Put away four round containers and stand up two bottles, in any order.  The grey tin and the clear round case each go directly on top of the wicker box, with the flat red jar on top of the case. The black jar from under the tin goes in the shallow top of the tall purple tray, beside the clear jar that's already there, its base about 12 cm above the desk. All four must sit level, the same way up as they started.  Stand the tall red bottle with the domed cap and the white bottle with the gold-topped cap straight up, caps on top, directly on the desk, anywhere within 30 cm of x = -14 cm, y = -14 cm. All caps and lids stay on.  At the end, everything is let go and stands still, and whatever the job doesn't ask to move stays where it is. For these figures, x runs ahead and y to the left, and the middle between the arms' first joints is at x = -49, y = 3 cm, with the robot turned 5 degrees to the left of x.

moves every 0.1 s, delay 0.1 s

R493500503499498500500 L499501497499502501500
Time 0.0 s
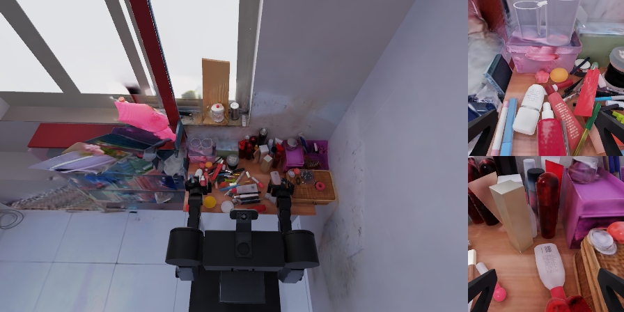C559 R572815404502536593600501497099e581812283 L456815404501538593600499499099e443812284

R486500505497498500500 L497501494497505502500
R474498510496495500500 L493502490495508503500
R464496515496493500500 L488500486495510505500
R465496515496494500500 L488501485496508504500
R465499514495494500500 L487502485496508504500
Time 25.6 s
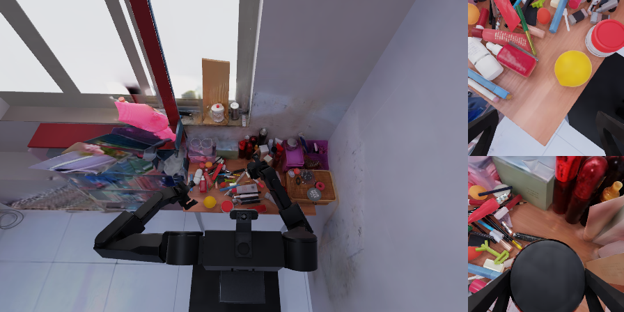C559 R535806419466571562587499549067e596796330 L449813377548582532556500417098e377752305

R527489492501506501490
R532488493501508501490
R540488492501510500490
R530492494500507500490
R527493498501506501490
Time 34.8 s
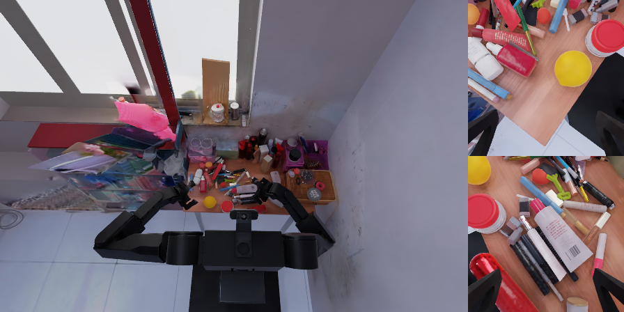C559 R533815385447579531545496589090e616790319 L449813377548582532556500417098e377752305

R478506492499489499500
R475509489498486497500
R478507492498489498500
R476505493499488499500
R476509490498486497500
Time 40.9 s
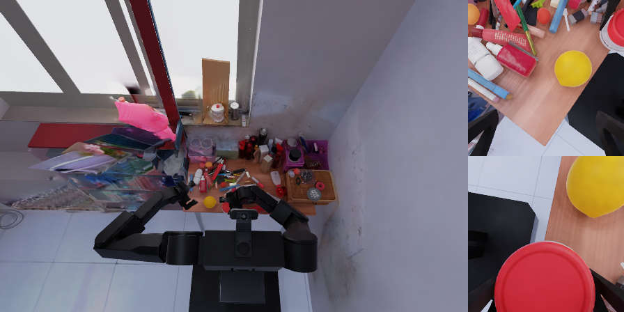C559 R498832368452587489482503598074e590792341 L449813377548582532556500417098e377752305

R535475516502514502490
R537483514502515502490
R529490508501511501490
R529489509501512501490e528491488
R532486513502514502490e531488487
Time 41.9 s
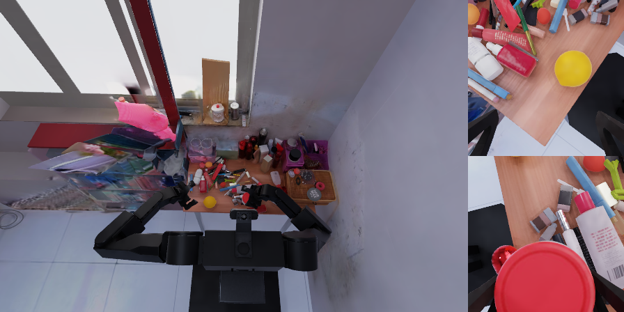C559 R528823377453587513527501596074e614788327 L449813377548582532556500417098e377752305

R533486512502515501490
R530487510501512501490
R531488509502512501490e521487488
R533487512502515501490e521486486
R531488508502511500490
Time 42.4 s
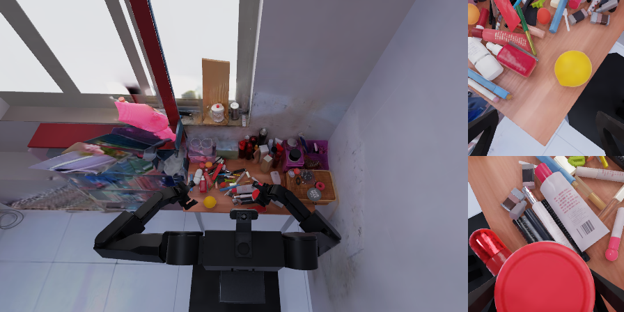C559 R542821381457587524549501587074e622784319 L449813377548582532556500417098e377752305

R528488508501513501490
R530488509502517502490
R532489507502518501490
R531490505502518500490
R526488505503518500490
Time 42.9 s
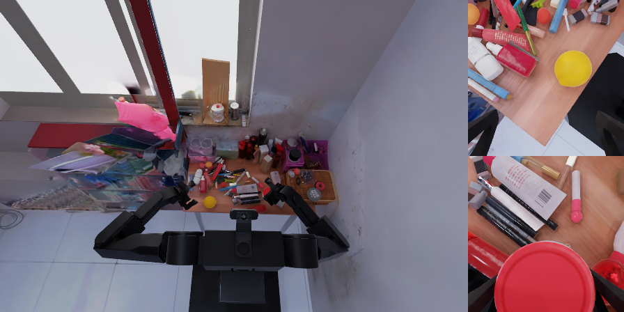C559 R557820384465587534572502570074e628782310 L449813377548582532556500417098e377752305

R526488504503518500490
R526489504502518500490
R527489505502518500490
R527489506503518500490
R525489505503518500490
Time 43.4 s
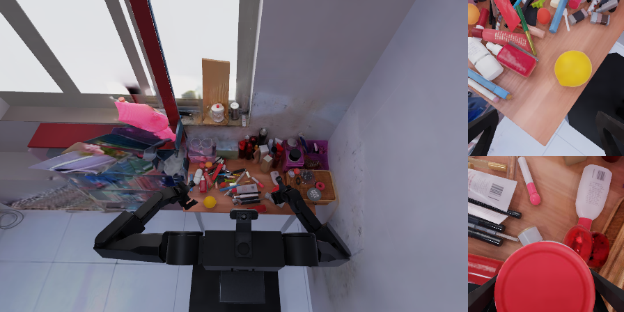C559 R570819384479587544591501542074e628784302 L449813377548582532556500417098e377752305

R524489505502518500490
R522489506503518501490e499501496
R522489506503518501490e500500498
R524490505503518500490
R525490505503518500490
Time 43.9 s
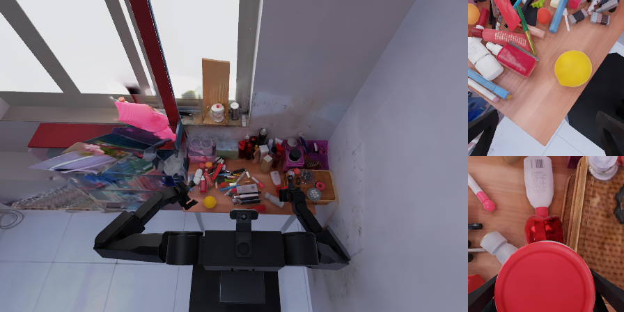C559 R583818385496587548600499509074e627785299 L449813377548582532556500417098e377752305

R522491505502517501490
R514492505502511501490
R512494506502508500490e505494506
R514496507502507500490e507492507
R513496507501504499490
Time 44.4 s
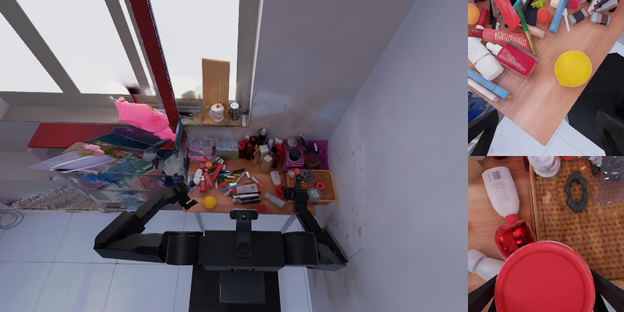C559 R591817385507587549599500485074e626787298 L449813377548582532556500417098e377752305

R513495508501505500490
R511494508502505500490
R510495508502503499490
R510495509502502500490e507491507
R511496510502503500490e508490508
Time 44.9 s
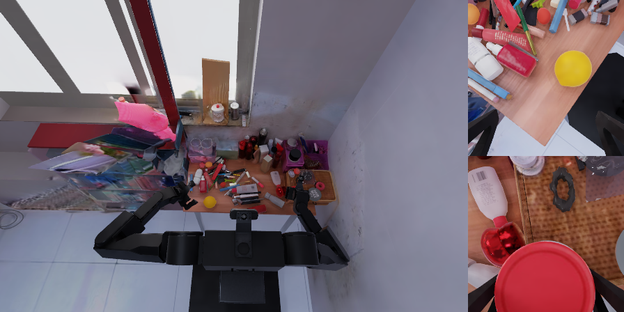C559 R594819386510587548598500480074e627786298 L449813377548582532556500417098e377752305

R511495509
R506495507
R504495505
R503494505
R503494505
R503494505
R503494505
R503495505
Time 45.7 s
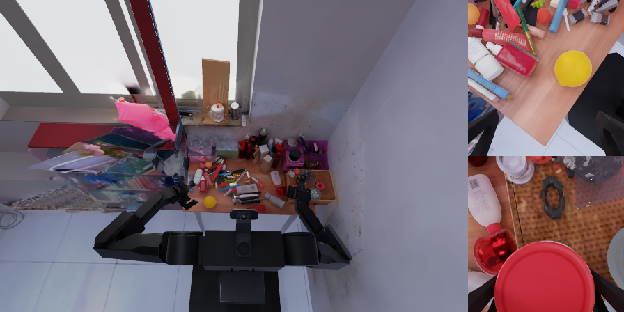C559 R597819387511587548597500478074e628784299 L449813377548582532556500417098e377752305

R502497503
R501499501
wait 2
R501500500
R501502500
R501505500
R500508499
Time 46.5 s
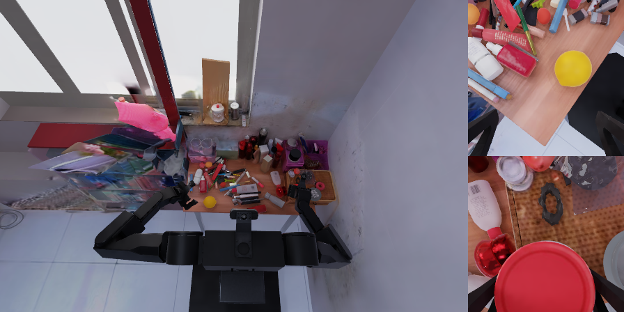C559 R598818389512586550597500478074e629784300 L449813377548582532556500417098e377752305

R499510498
R498511498
R498510497
R497510496e500500499
R496507497e500500500
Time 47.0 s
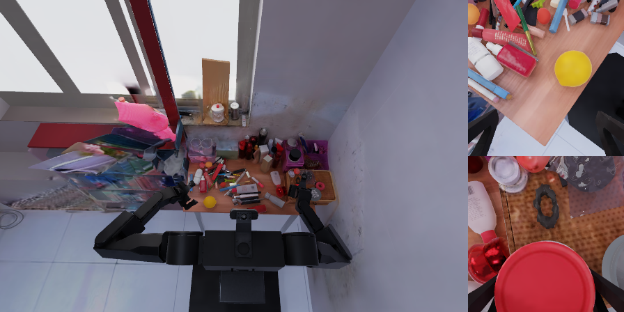C559 R599820389512586550597499477074e629784300 L449813377548582532556500417098e377752305

R496506496
R499503497
R499503498
R499502498500500500521
R499502498500500500521
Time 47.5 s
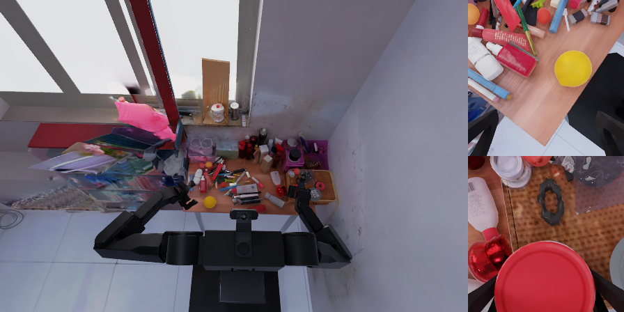C559 R598821389511586550597500478075e629784300 L449813377548582532556500417098e377752305

R499502498499500500517
R499502498
R499498497
R498494496
R498483494501500500500
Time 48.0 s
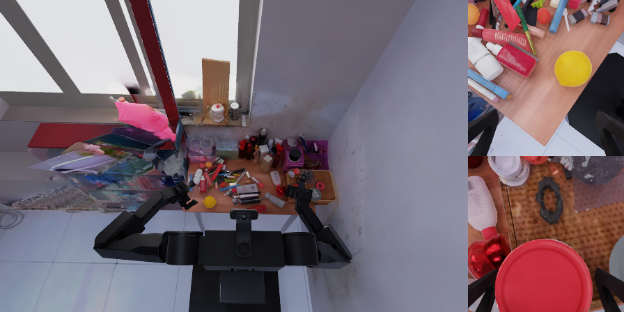C559 R598821388511587549597500477093e629783300 L449813377548582532556500417098e377752305

R498472494503499499500
R495465496505497498500
R491462499507496498500
R477471500506492499495e507489512
R465481500504488500495e503492517
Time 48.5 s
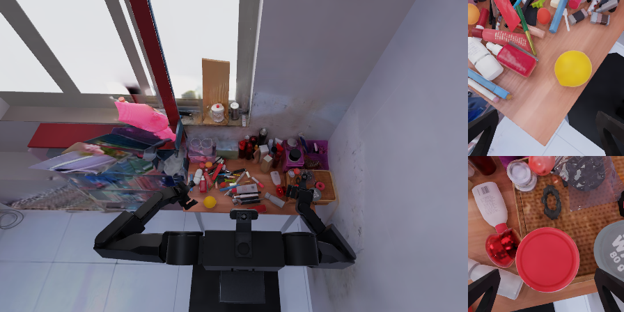C559 R595810385511585552598500479092e632780300 L449813377548582532556500417098e377752305

R472489500502489500500
R472496499500490500500
R467501498499488500500
R460500499500486500500
R458500499500487501492e492503520
